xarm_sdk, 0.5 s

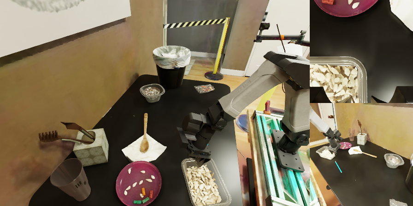R 326 156 52, 25 30 -92, 48 -87 -16, 36. Camera 343 557 652, 32 -73 -60, -92 -38 -4
arm.set_servo_cartesian([325.7, 156.4, 52.2, -170.4, -20.8, 25.4])
arm.set_gripper_position(416)

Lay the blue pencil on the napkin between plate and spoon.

arm.set_servo_cartesian([325.3, 145.1, 94.6, -171.2, -20.7, 27.7])
arm.set_gripper_position(413)
